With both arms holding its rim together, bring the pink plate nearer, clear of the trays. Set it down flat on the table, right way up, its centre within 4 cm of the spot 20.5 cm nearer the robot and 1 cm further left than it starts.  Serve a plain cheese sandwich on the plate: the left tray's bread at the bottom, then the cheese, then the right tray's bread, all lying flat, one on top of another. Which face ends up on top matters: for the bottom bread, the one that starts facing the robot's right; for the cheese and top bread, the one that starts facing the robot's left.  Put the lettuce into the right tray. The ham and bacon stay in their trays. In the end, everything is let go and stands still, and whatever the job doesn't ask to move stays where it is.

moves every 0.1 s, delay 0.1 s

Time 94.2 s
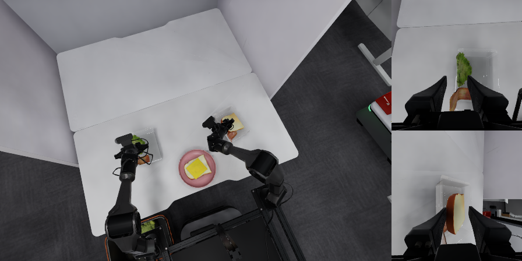C572 R540755342535568565563432537049 L416749307474587542592510537045

R503498498
R502500499
R502501499
R502501499
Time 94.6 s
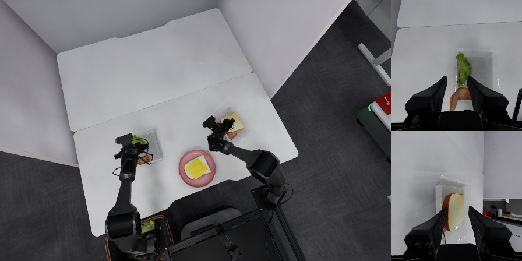C572 R540755342535568565563432537049 L416749307474587542592510537045

R502501499
R502501499
R502501499
R502501499
R502500499
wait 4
R500497498496497497500
R499493496492494494500
R497489495487490493500
R495486496485488493500
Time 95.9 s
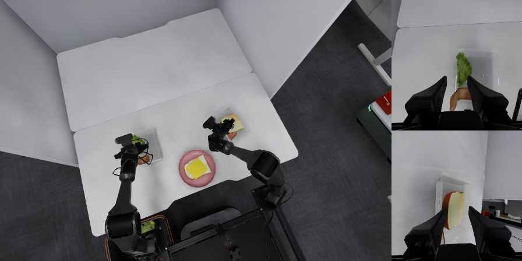C572 R540754341536570562558432544049 L416749307474587542592510537045

R494484496484486494500
R493484496484484495500
R492484495484483496500
R492484496484482497500
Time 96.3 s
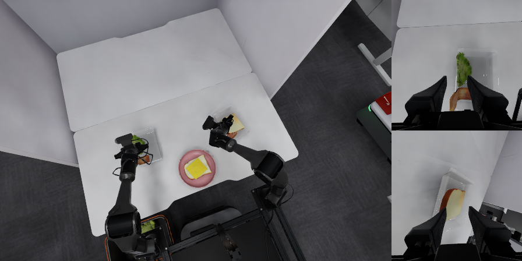C572 R540750339533578552545438565049 L416749307474587542592510537045

R494488499484482498540
R496491501484482499540
R500496505484483499537
R503498509484483500518
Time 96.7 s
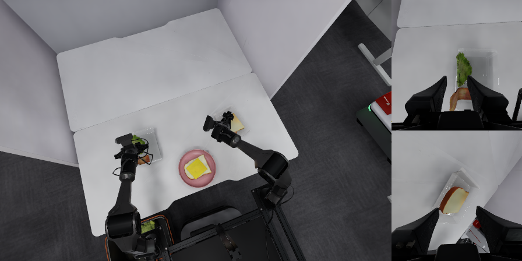C572 R540748337527588540526454585093 L416749307474587542592510537045

R504500511484482501506
R504503511484482502500
R504505511485481503500
R503506510486480504500
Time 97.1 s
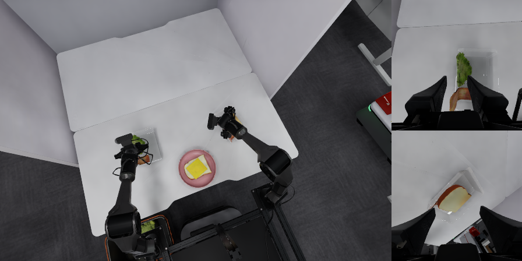C572 R543748340519594527510471595099 L416749307474587542592510537045

R500507508487479505500
R496509506488479506500
R493511503489479506500
R492511502489478507500
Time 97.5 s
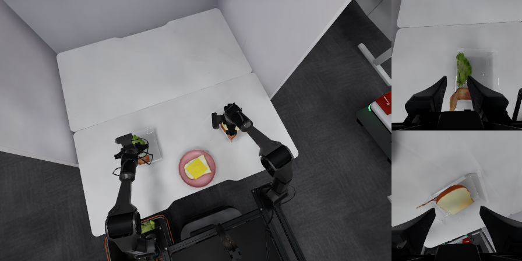C572 R545751341510598514489487599099 L416749307474587542592510537045

R492511502490478508500
R492510502491480508500
R493508503494486507500
R493507503496487507500
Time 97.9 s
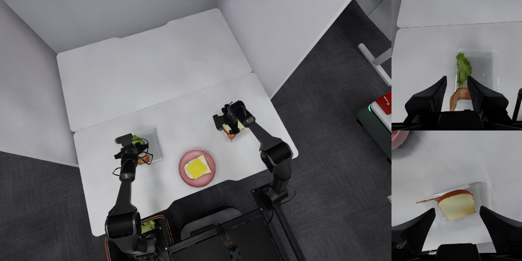C572 R544754341500600504469497595099 L416749307474587542592510537045

R493507503496486507500
R493506503497487507500
R493506504497488507500
R494506504497489506500
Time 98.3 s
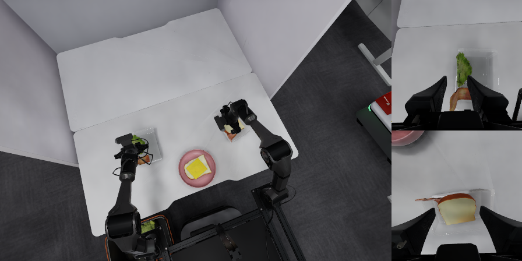C572 R543756340494600498458499591099 L416749307474587542592510537045

R495504504498493505500
R495502504500496503500
R495500504
R496500504
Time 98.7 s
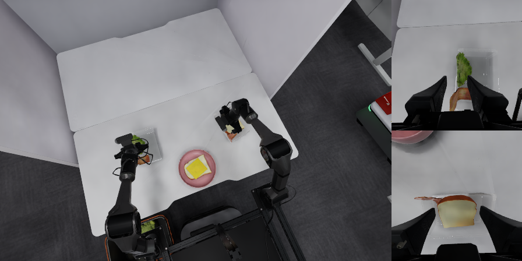C572 R543758340491599495451500587099 L416749307474587542592510537045

R496500504
R496500504
R496500504
R496500504
R496500504
R496500504
R497500503
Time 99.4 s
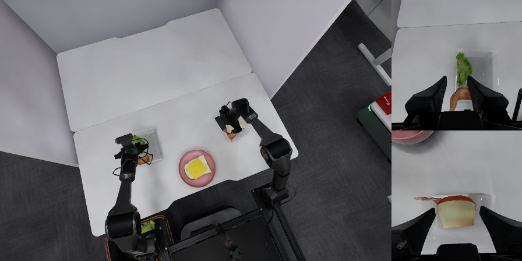C572 R543758341490599495451500587099 L416749307474587542592510537045

R498500503
R498500503
R498500503
R498500503
R498500503
R498500502
R498500501
R498500501
hold
R499501499
R498503496
R498504494
R498506494
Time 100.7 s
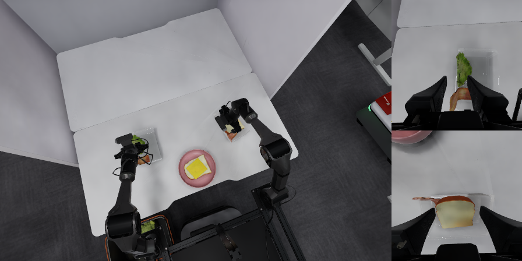C572 R542758341490599495451499587099 L416749307474587542592510537045

R498507495
R498507496
R498508497
R498508497
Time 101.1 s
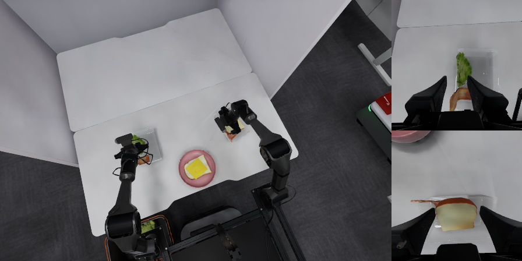C572 R542760340490599496451499587099 L416749307474587542592510537045

R498509496
R498511496
R499511496
R499512496
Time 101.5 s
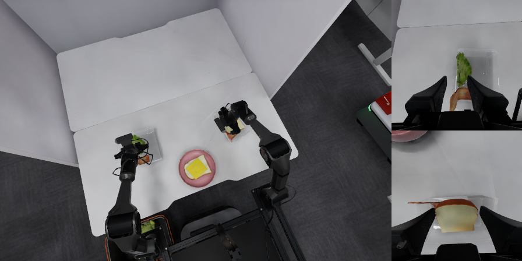C572 R541762340490599496451498587099 L416749307474587542592510537045

R499512496
R499510496
R499508496
R499506496
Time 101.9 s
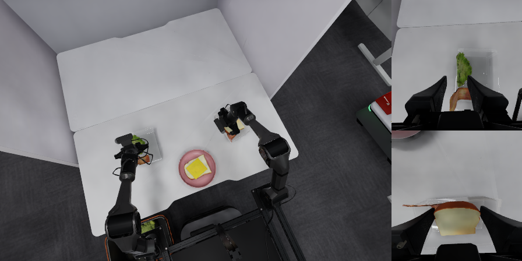C572 R541764340490599496451498587099 L416749307474587542592510537045

R499504496
R499504495
R499504496
R500504496
R500503496
R500503496
R500503496
R500503496
R500503496
R499503496
R500502497
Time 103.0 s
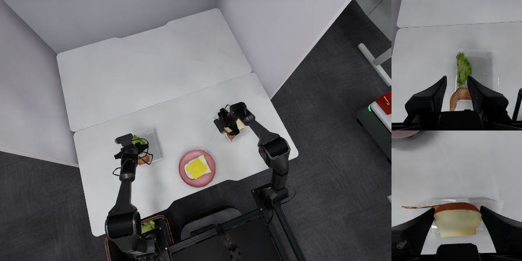C572 R541765340490599496451499587099 L416749307474587542592510537045

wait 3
R501501500
R501501500
R501501501500501500494
R501501501500501500494
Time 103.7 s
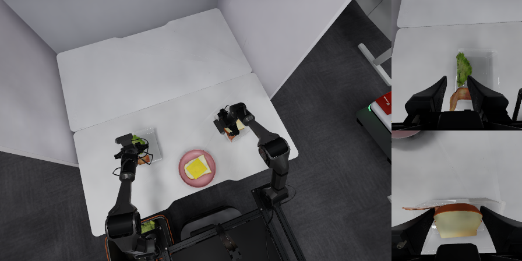C572 R541765339490599496451499587097 L416749307474587542592510537045

R501501500500500500489
R501501500500500500489
R501501501500500500489
R501501500499501500489
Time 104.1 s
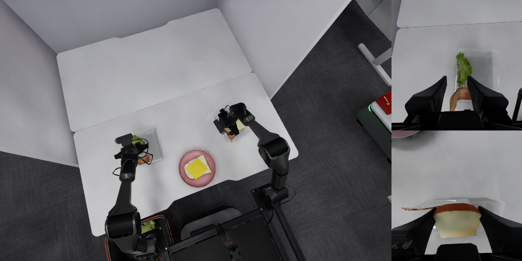C572 R541765339490599496451499587088 L416749307474587542592510537045

R501500500499501500494
R501500500499501500494
R501500501500500500494
R501500501500500500504
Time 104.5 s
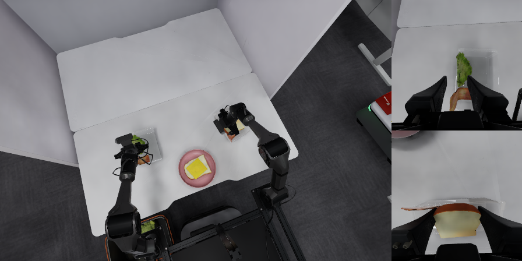C572 R541765339490599496451499587088 L416749307474587542592510537045

R501489501502500501500
R501478501505501502500
R501468501507501503500
R501462502508501504500
R500462502508500504500
R501464502508500503500
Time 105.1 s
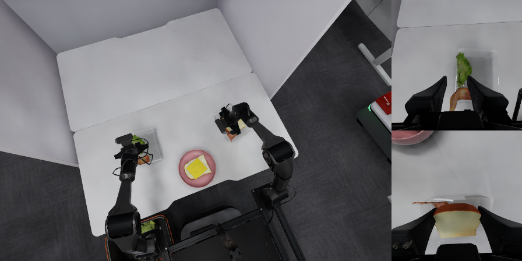C572 R541755339486599503451490587088 L416749307474587542592510537045

R501476501505500502500
R501487500503500501500
R501494499
R501496499
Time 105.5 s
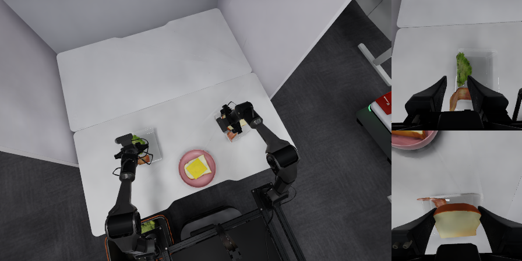C572 R541750340484599507452486586088 L416749307474587542592510537045

R501496500
R501496500
R501495500
R501495500
R501495500
R501495501
R501495500
R501495500
R501496501
R501496500
R501495500
R501496501
R500495501
R501495501
R501495501
R500495501
R500495501
R501495501
R501495501
R500495501
R500495501
R499490501502504503500 L504497501502496496507
R498484502502508506500 L507495501503492492507
R497478503503513510500 L511492502505487487500
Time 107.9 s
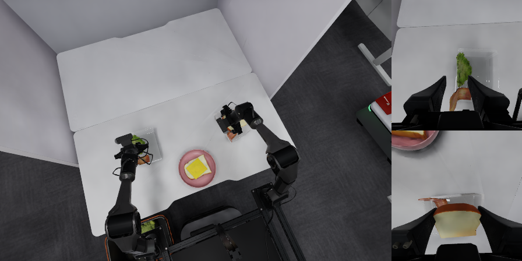C572 R541749339483598507454485587088 L417749307475587542591507540051

R496473504503516513500 L515490502506484484500
R497472505504518514500 L517488502506483482500
R497471505503519515500 L517485502506483482500
R497472505503519515500 L517484502506483481500
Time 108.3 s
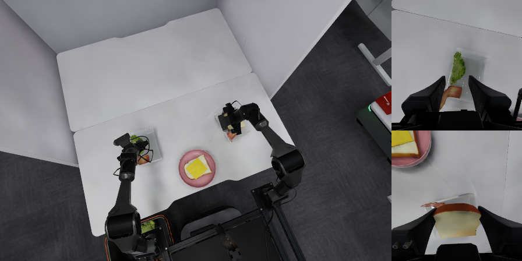C572 R539742339471595514472478594088 L421747308482589543582490556051

R497471506503518515500 L517484502505483481500
R496471506503518515500 L517484502505483481500
R496471506502518515500 L517485502505483481500
R493472505501517516500 L517484502504483480500
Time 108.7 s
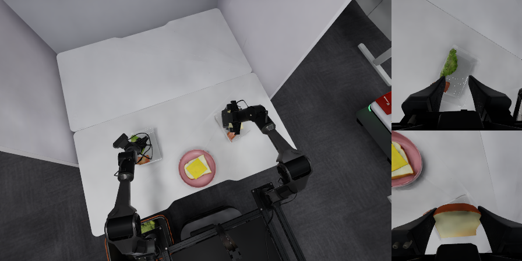C572 R537734340461589522495474597088 L426744309491589544567473569051

R490473504500517516500 L517484502504483480500
R485474503499516517500 L517484502503483480500
R482476503499516517500 L517484502503484480500
R478477502498515518500 L517484502503484480500
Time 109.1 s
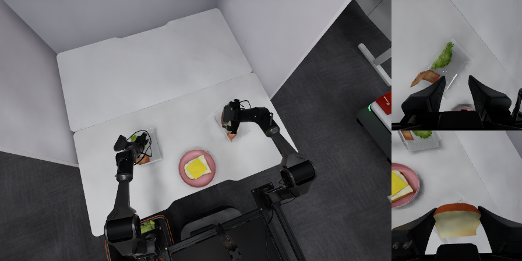C572 R533727340450582528516478596088 L431741310501589546546459579051

R475478501497515518500 L516483502503484479500
R473478500495514518500 L517483502502485479500
R473478500495513518500 L517483502502485479500
R473479500494513518500 L517483502501485479500
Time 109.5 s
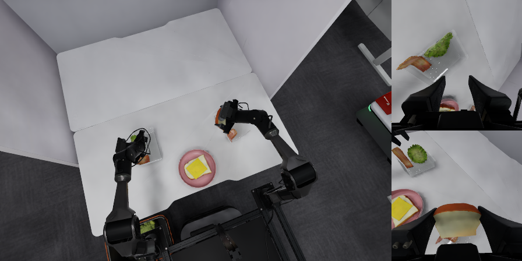C572 R526723340442575531532486594088 L435738311510587548524451584051

R473480500493513518500 L517483502501486479500
R472484500492513517500 L517483502500486478500
R472488500491512516500 L518483502500486478500
R472494501489512515500 L518483502499486478500
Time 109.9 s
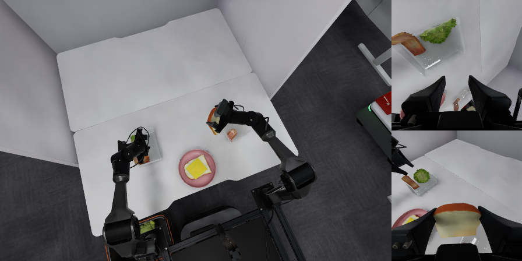C572 R515718339432566534548504588088 L440735312522584550495450586051

R472499501487512515500 L518483502499487478500
R472503501486512514500 L518482502499488478500
R472503501486512514500 L518482502498488478500
R472504501486512513500 L518482502498488477500
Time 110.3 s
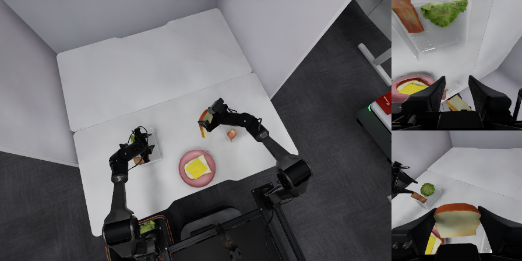C572 R506720338427560533556525579088 L445731313533579552472456585051

R472504501486512513500 L518482502497488477500
R471503501486512512500 L518482502497489477500
R471502502486512512500 L518483501496489477500
R471501503486512512500 L518483501496490477500
